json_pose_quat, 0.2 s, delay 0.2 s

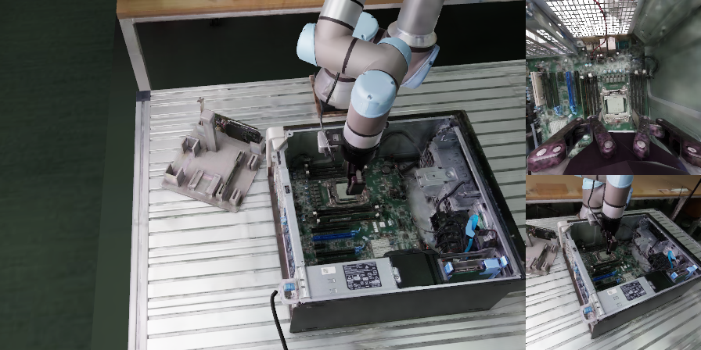R 335 -57 82, -3 0 -100, -100 8 3, 66. Camera 943 -330 1055, -55 6 -83, 11 99 0
{"arm": {"position": [0.335, -0.057, 0.082], "rotation": [0.012, 0.678, -0.735, -0.007], "gripper": 0.066}}

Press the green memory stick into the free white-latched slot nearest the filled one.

{"arm": {"position": [0.317, -0.120, 0.213], "rotation": [0.093, 0.436, -0.895, -0.025], "gripper": 0.045}}
